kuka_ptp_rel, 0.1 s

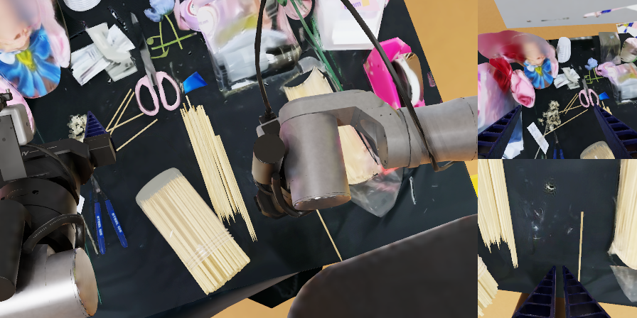R joints -53 -35 67 -105 -54 86 -16, 254 -71 42, 0 3 -100, 6 -100 -3, 12. L joints -8 8 8 -138 15 84 92, 437 216 244, 80 -13 -58, -15 -99 3, 103. Camera 155 60 1009, 20 -7 -98, -35 -94 0

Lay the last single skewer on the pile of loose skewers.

R: PTP_REL {A1 0.53, A2 -0.78, A3 0.46, A4 -1.18, A5 0.84, A6 0.07, A7 0.54}
R: GRIP(11.0)
